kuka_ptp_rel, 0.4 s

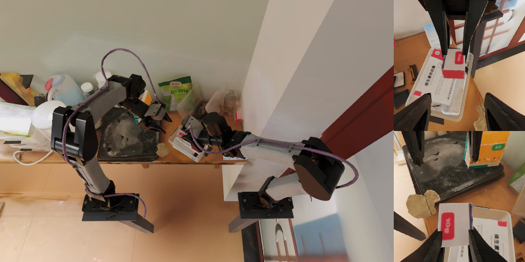R joints 50 77 38 6 -11 -10, 228 10 171, 39 75 -53, 90 -44 4, 21. L joints -17 102 80 -73 55 99, 253 85 203, -29 -77 -57, -92 39 -4, 49. Camera -184 -23 922, 50 -1 -87, -1 -100 1

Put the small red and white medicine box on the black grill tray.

R: PTP_REL {A1 -0.03, A2 0.01, A3 -0.17, A4 0.40, A5 -0.16, A6 0.21}
R: GRIP(0.0)
L: PTP_REL {A1 0.15, A2 0.15, A3 0.05, A4 0.00, A5 0.01, A6 0.16}
L: GRIP(48.3)
